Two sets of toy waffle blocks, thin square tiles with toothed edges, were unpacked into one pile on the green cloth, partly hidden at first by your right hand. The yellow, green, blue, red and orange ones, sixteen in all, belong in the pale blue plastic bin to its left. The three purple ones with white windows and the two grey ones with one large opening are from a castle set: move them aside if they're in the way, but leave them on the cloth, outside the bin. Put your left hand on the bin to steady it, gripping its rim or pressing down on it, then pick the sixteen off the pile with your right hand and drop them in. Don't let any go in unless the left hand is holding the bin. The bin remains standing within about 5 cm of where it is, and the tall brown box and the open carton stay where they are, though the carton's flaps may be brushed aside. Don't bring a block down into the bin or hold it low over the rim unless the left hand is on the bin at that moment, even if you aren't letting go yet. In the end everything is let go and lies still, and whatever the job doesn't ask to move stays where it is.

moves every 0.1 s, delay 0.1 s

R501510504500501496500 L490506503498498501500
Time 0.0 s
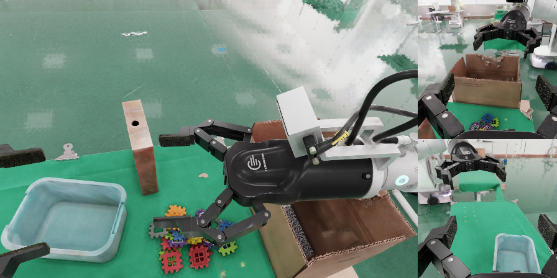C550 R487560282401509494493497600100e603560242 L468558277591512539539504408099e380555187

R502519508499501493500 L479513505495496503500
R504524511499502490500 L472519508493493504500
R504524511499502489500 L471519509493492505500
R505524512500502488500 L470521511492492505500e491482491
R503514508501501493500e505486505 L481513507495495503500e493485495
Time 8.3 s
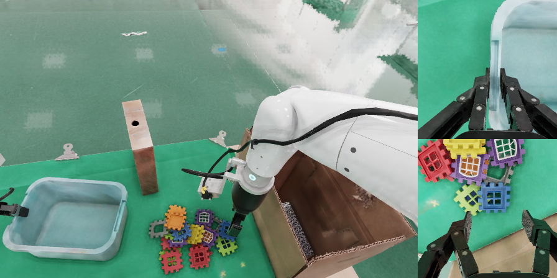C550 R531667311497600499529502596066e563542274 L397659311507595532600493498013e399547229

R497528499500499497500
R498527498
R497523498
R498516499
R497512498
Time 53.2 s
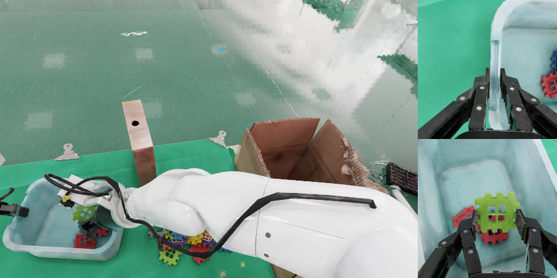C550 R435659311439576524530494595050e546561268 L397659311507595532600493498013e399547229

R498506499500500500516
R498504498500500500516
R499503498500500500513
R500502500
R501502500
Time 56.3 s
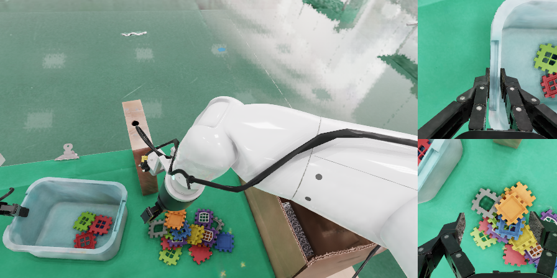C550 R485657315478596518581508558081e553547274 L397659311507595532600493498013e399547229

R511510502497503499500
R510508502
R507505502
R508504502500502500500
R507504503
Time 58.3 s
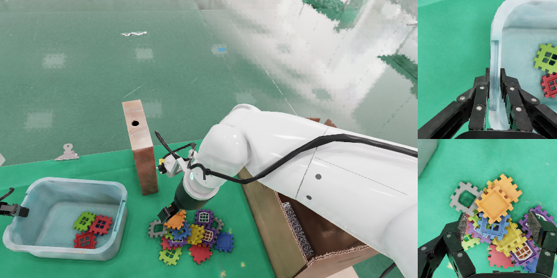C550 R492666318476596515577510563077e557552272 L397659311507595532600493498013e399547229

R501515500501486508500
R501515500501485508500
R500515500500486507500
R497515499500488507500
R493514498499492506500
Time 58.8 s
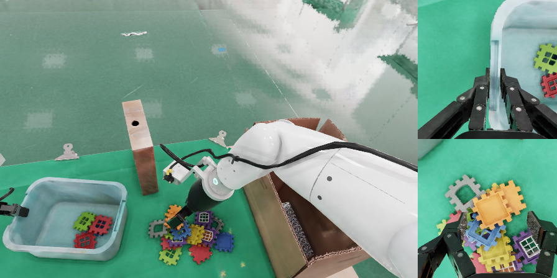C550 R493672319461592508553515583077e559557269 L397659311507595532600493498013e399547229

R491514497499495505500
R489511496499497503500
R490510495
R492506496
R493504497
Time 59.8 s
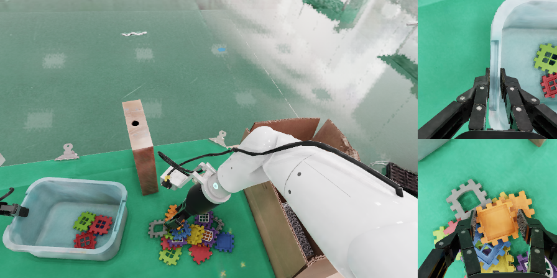C550 R489678319456590506548518586054e551560268 L397659311507595532600493498013e399547229

R500502497499501499488e502501500
R501497497e514500500
R505492497
R508480500
R508472501
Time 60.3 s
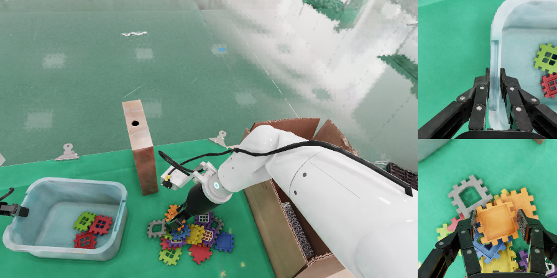C550 R489675317457590505549519585054e554559269 L397659311507595532600493498013e399547229

R504465502
R501462501
R497468502
R496476503
R497488501
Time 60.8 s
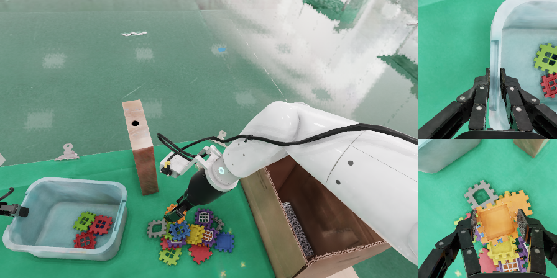C550 R489659316457590505549519585054e564552271 L397659311507595532600493498013e399547229

R499495502
R501499501
hold
hold
R501499502
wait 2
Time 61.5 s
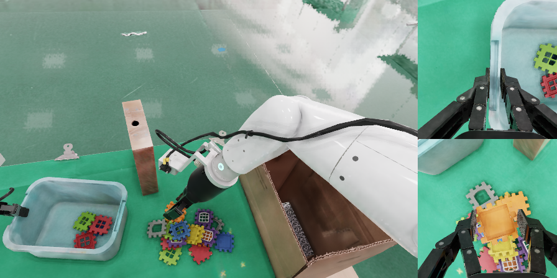C550 R489658317457590505549518585054e565550271 L397659311507595532600493498013e399547229

R498499499
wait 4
R489496499501499501490
R480492498503498502490
R467483496505497503490
R461477495506496503490
R458472495508495503490
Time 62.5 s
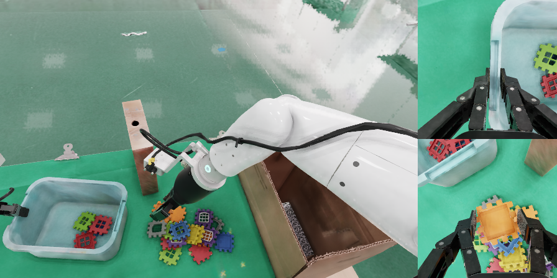C550 R477651314454588508546516587054e564549272 L397659311507595532600493498013e399547229

R457469493509495504490
R462474493509495504490
R468480495508495503490
R470483495507496503490
R466490496506496503490
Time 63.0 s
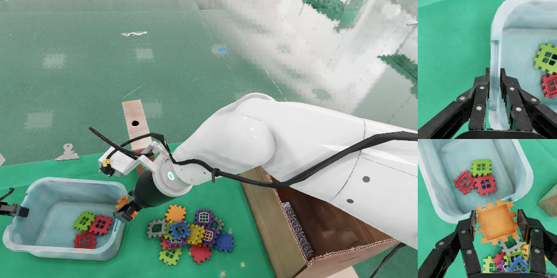C550 R458639310447584516539507592054e561548273 L397659311507595532600493498013e399547229

R464498496506496503490
R473502496504497502490
R478513497504497502490
R478523502505497503490
R478528499505497502490
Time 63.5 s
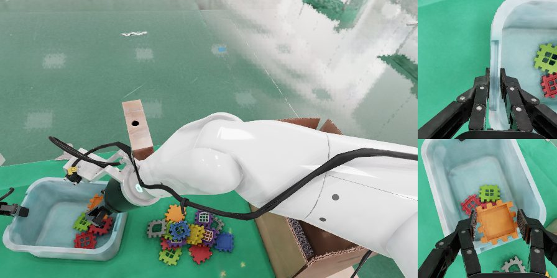C550 R444642310443579520534500594054e554552272 L397659311507595532600493498013e399547229

R482528500504498502490
R484526500503498502490
R490525501503498501490
R491519500502498502490
R494514500
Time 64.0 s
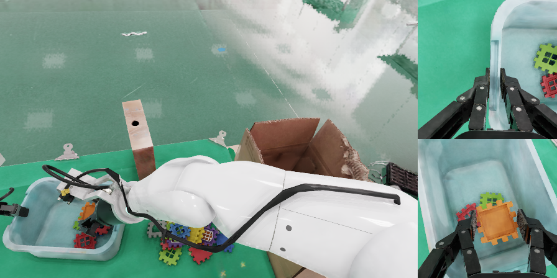C550 R437654310439576523530495595054e549561268 L397659311507595532600493498013e399547229

R496512501500500501490
R495510500
R496509499
R497508499
R497508500
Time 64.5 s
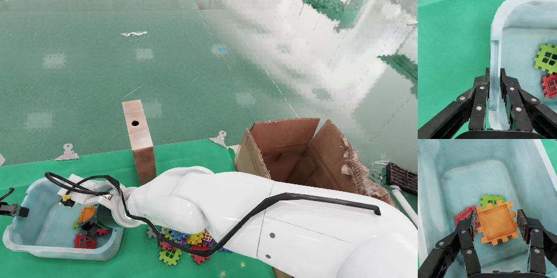C550 R435658311439576523530495595054e547564266 L397659311507595532600493498013e399547229

R497508500501500500490
R498506499
R499504500500500500514
R500504501500500500512
R499502500500500500509
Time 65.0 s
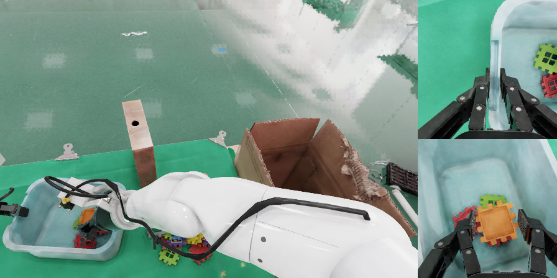C550 R435661311439576524530494595063e545565265 L397659311507595532600493498013e399547229

hold
hold
R501502500
R502502500
R501501500
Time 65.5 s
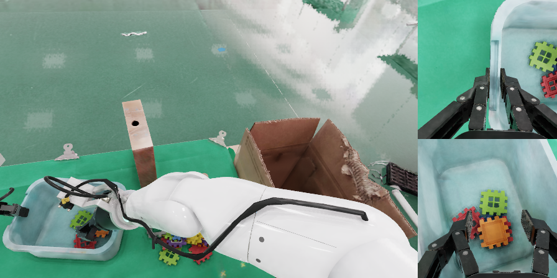C550 R434661311439576523530494595064e545565265 L397659311507595532600493498013e399547229

hold
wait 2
R507491498499503499500
R515483495497506498500
R526471495496508495500
R535464496494512493500
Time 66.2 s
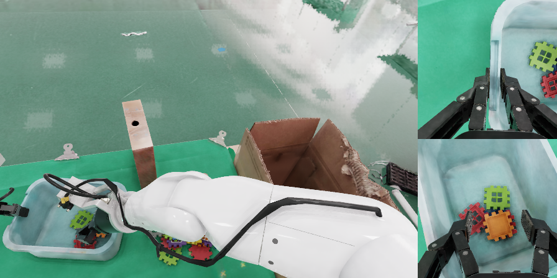C550 R438657308442578523536499593064e547563267 L397659311507595532600493498013e399547229

R536463499493513492500
R536468499492513492500
R535474499492513492500
R533479500492512493500
R522486500495508495500
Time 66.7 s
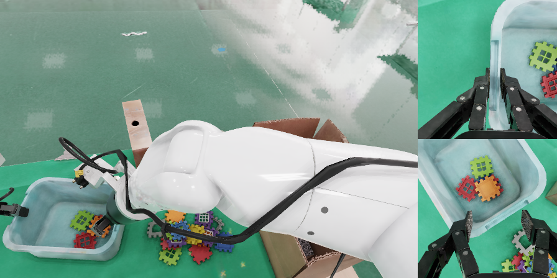C550 R458642306460589522559507580064e550550273 L397659311507595532600493498013e399547229

R523493502495509496500
R531498501494512495500
R528498503496511496500
R528504504496510496500
R531511504494511495500
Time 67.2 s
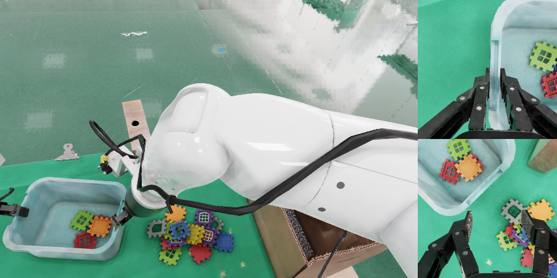C550 R470641307471593520573508568064e550545275 L397659311507595532600493498013e399547229

R528511505495510496500e502492502
R524513504495510496500e500494502
R526518505494511495500
R524519504494510495500
R521520500495508496500
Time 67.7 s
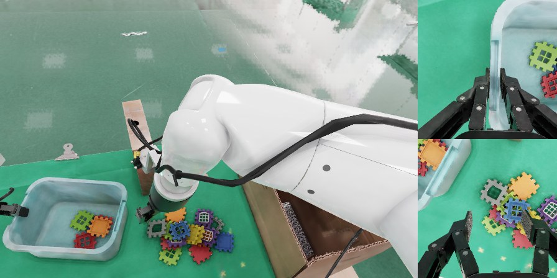C550 R485650310482597515585508552064e550544275 L397659311507595532600493498013e399547229

R519520499496507497500
R517519499496506497500
R512515500496505498500
R508511500497504499500
R506509499
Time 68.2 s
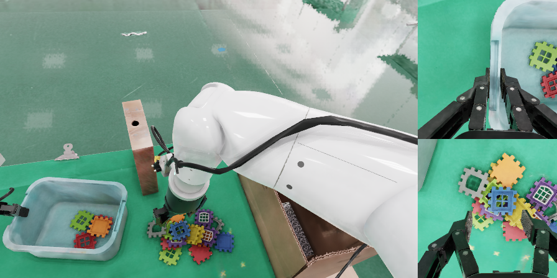C550 R493659311488599510591507542064e548547274 L397659311507595532600493498013e399547229

R504507499
R506506500500501499500e502498501
R506506501e501498501
R504504502
R504504502
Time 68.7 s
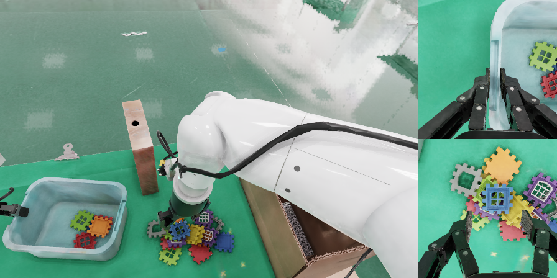C550 R495662310489599510591506541064e549547274 L397659311507595532600493498013e399547229

R506505501
R504503501
R502501501
R502500501
R502500501
hold
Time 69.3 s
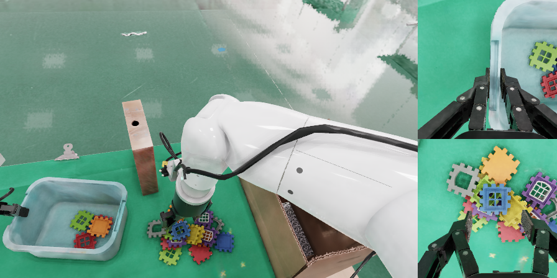C550 R496663310489599510591506541064e550548273 L397659311507595532600493498013e399547229

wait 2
R500507501
R499514501500501500500
R498523499501502500500
R496528499502502500500
R497527498
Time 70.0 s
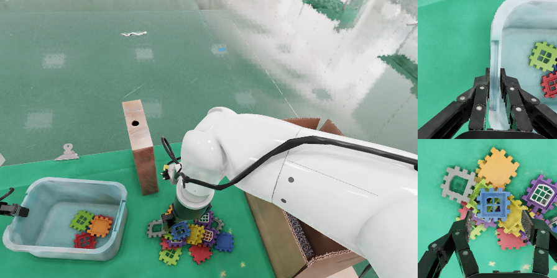C550 R496671311489599512592505539064e548552272 L397659311507595532600493498013e399547229

R497522499
R496516501
R497512500
R497507500
R498504500
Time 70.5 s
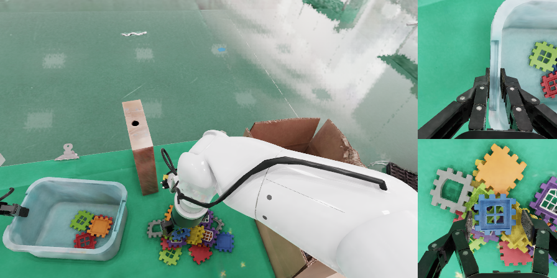C550 R496679312489599512592505538064e545557270 L397659311507595532600493498013e399547229

R498502500501500500477
R498501500500500500477
R499500499500500500484
R500500500500501500492
R500500499500500500492
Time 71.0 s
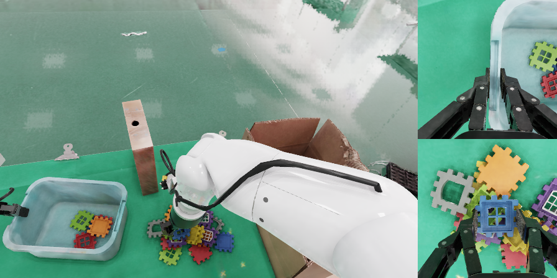C550 R495679312489599513592505538050e545557270 L397659311507595532600493498013e399547229

R501500500500500500492
R501495499
R501489498
R499477500
R498469501
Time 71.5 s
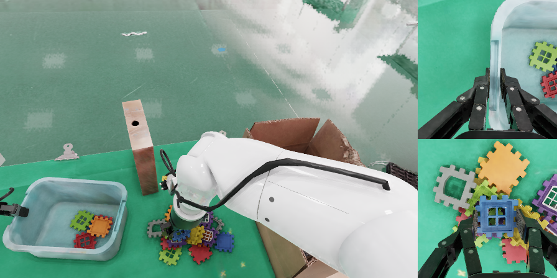C550 R495675310490599512592505538050e546555271 L397659311507595532600493498013e399547229

R494463501
R492461500
R490467501
R490475502
R493487500
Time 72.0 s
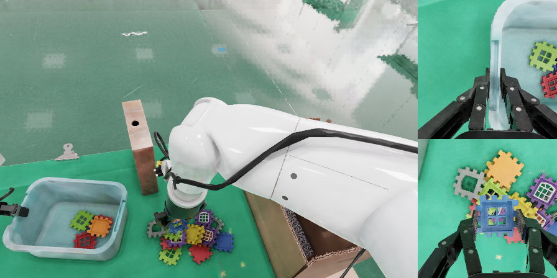C550 R493661310490599513592505538050e548547274 L397659311507595532600493498013e399547229

R494494500
R498498499
R497498500
R497498500
R497499500
hold
